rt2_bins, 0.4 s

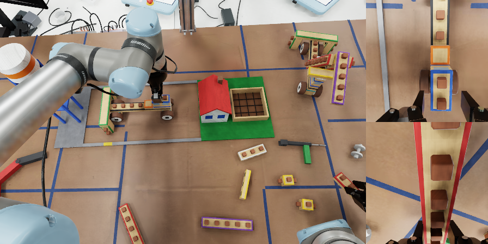R 302 -500 59, 39 29 -88, -51 86 5, 31. L 608 96 133, 0 3 -100, 100 2 0, 48. Camera 192 -19 828, 41 5 -91, 0 -100 -5

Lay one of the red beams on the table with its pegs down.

0 132 146 133 126 145 124 254 128 128 128 128 128 128 117
